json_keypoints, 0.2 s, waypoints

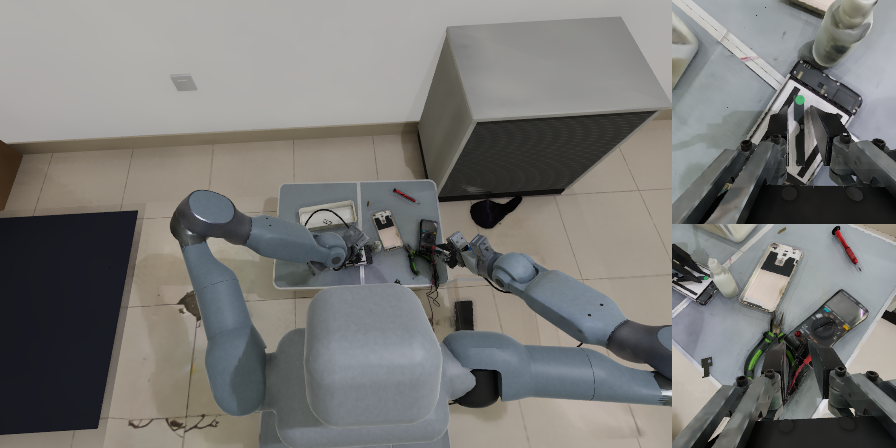R 366 -301 110, 51 39 -77, 61 -79 0, 22. L 399 -55 19, 27 -33 -90, -79 -61 0, 20. Camera -5 34 1202, 40 -1 -92, -6 -100 -1
{"right": {"points": [304.9, -347.5, 202.4, 353.0, -283.8, 110.3, 378.7, -317.6, 110.2]}, "left": {"points": [367.4, -15.2, 127.3, 383.4, -67.5, 18.6, 415.0, -42.9, 18.8]}}

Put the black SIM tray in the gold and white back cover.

{"right": {"points": [304.6, -348.2, 202.8, 352.7, -284.9, 110.6, 378.1, -318.0, 110.5]}, "left": {"points": [367.6, -15.3, 147.4, 382.8, -68.1, 38.7, 415.5, -42.3, 38.7]}}
